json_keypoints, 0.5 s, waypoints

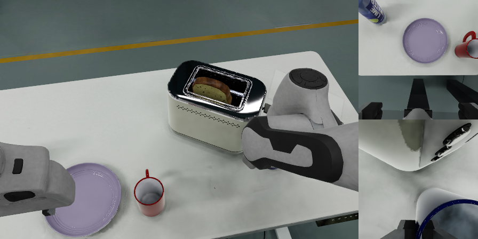R 487 -265 81, 0 0 -100, 50 -86 0, 7. L 324 258 299, -2 0 -100, 3 -100 0, 78. Camera 138 26 770, 57 -8 -81, -14 -99 0
{"right": {"points": [486.4, -265.8, 201.2, 480.2, -253.9, 81.2, 493.6, -276.9, 81.2]}, "left": {"points": [326.8, 257.7, 418.8, 325.3, 209.0, 298.7, 322.5, 306.9, 298.9]}}

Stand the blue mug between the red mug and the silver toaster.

{"right": {"points": [486.3, -265.9, 231.2, 482.0, -256.7, 111.2, 491.9, -274.1, 111.2]}}
